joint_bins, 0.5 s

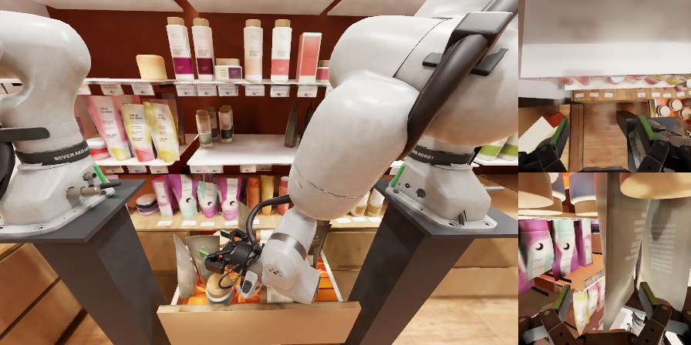R joints 126 83 -16 -97 -115 111 8, 5 139 368, 52 84 -11, -85 53 0, 91. L joints 27 -86 32 -157 15 97 39, 137 683 956, 49 -1 -87, 1 -100 2, 91. Camera -427 -3 851, 89 -3 -46, -2 -100 1

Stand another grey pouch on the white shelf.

128 128 128 128 127 128 129 54 128 128 128 128 128 128 128 255
